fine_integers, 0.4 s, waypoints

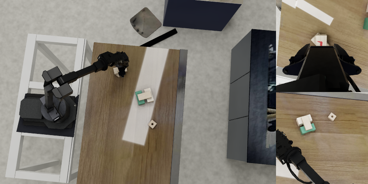R 267 204 64, 2 1 -100, 29 -96 -1, 52. Camera 359 -109 1347, -1 16 -99, 100 6 0
26736,20379,6382,-30964,-4659,-288,5217

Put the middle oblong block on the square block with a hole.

26314,20279,2953,-30914,-4899,12,5088
